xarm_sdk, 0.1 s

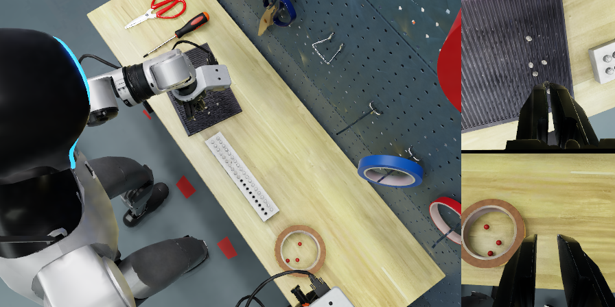R 264 -324 102, 70 7 -71, 10 -99 -1, 17. L 270 136 50, 16 -14 -98, -29 -95 9, 5. Camera 144 -193 873, 15 23 -96, 85 -53 0
right.set_servo_cartesian([263.9, -324.1, 102.3, -179.5, -44.6, 5.4])
right.set_gripper_position(174)
left.set_servo_cartesian([270.3, 136.5, 49.8, 174.7, -11.0, -15.9])
left.set_gripper_position(50)

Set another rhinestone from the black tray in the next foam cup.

right.set_servo_cartesian([263.9, -324.0, 102.3, -179.4, -44.6, 5.3])
right.set_gripper_position(173)
left.set_servo_cartesian([268.1, 71.6, 53.4, 170.8, -23.0, -30.8])
left.set_gripper_position(0)
